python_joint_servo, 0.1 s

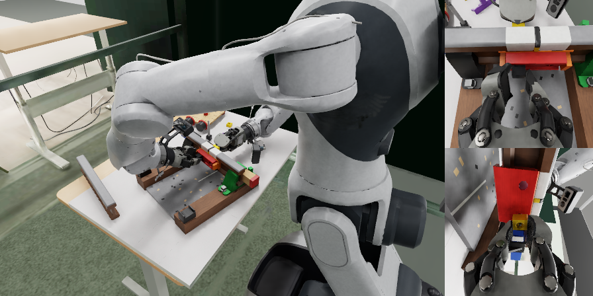R joints -42 -52 -8 -69 -132 48 -19, 349 -15 92, 26 96 -2, -8 5 100, 21. L joints 7 -64 45 -57 56 -36 51, 374 83 93, -23 -83 -51, -96 26 0, 20. Camera -114 660 698, 44 -67 -60, -83 -55 0
right.servo_j([-0.737, -0.906, -0.143, -1.199, -2.307, 0.832, -0.328])
right.gripper.move(0.021)
left.servo_j([0.124, -1.122, 0.783, -1.001, 0.969, -0.632, 0.896])
left.gripper.move(0.020)

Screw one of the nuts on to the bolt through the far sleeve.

right.servo_j([-0.736, -0.917, -0.143, -1.193, -2.310, 0.829, -0.324])
right.gripper.move(0.000)
left.gripper.move(0.000)
